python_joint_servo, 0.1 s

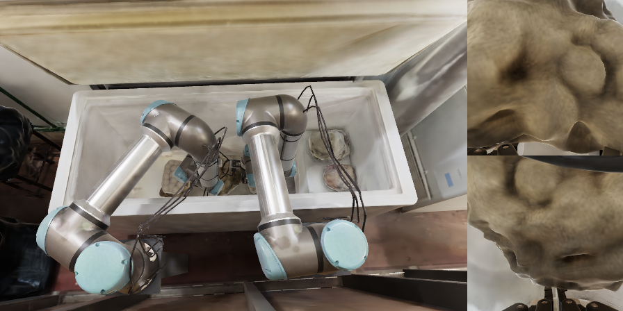R joints 95 5 96 -183 -83 99, 405 -101 97, -13 12 -98, 98 -10 -15, 7. L joints 56 5 90 -180 -102 -124, 422 76 93, -20 -11 -97, -98 4 19, 68. Camera -16 -27 1529, 36 -2 -93, -9 -100 -1
right.servo_j([1.664, 0.082, 1.678, -3.201, -1.442, 1.723])
right.gripper.move(0.007)
left.servo_j([0.982, 0.094, 1.564, -3.135, -1.776, -2.160])
left.gripper.move(0.068)

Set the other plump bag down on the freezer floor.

right.servo_j([1.718, 0.107, 1.621, -3.181, -1.423, 1.774])
left.servo_j([1.016, 0.119, 1.545, -3.146, -1.781, -2.120])
